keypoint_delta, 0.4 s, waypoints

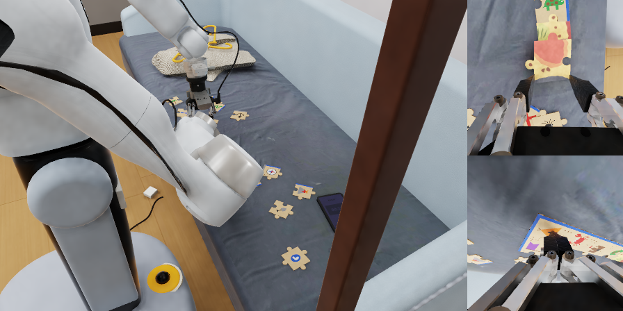R -15 812 828, 30 88 37, -78 1 63, 0. L -110 787 1072, 8 97 -25, -95 0 -31, 50. Camera 823, -1 64 77, 100 1 0

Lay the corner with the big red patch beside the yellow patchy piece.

R500500500 L487512515511500502490500497
